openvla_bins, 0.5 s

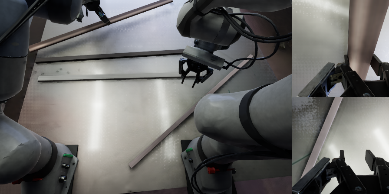R 180 -60 740, -20 73 66, -90 -39 17, 43. L -215 -423 963, 35 26 90, -49 -77 42, 44. Camera 706, 2 -49 -87

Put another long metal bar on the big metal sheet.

71 95 145 159 88 51 127 99 92 161 128 113 101 11
